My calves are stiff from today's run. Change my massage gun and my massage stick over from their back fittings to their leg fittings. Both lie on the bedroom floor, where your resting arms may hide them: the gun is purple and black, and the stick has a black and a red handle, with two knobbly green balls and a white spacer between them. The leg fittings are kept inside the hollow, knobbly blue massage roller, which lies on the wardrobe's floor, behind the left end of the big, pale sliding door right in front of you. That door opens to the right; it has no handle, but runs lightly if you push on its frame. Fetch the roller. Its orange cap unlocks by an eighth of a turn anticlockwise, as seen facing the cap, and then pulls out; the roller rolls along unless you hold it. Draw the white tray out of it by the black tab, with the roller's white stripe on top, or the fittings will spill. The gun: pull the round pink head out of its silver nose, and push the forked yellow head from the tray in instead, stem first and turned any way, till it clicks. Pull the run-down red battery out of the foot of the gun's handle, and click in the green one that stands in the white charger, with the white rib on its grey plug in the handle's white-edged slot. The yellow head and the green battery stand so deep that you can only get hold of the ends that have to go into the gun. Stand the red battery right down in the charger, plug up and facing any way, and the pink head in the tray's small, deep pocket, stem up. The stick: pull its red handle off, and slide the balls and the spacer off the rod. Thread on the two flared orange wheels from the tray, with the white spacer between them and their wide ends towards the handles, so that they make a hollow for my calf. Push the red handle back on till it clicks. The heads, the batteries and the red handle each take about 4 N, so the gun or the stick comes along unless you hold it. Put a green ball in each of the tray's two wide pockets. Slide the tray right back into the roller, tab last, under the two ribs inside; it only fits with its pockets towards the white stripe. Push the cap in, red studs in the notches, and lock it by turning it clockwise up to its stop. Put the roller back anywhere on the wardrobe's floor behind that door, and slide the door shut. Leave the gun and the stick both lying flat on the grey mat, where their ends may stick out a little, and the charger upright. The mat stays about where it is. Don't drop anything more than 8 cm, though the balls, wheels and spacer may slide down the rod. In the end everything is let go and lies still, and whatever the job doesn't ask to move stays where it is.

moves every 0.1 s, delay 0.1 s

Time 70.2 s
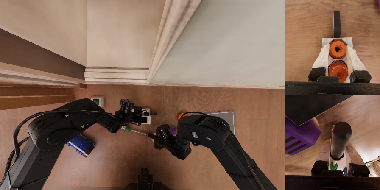C592 R514650173461589478473466410025 L504642215568573496494499400029

L494468499499501498490
R500484501500500502490 L491459504501503493472
R499468502 L485451504502505490472
R494464501500499507490 L481451502501506489472
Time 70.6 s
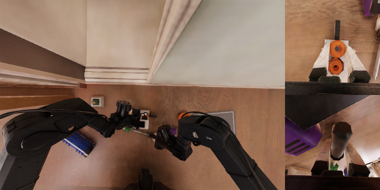C592 R517649173463590478472467410025 L502630212572569491490498401028

R484468506502499512490 L480455505502505490490
R487474505502498511490 L481460505502505490490
R488479504502497511490 L482460499501505490490
R487483505503497513490 L482461497502505490490
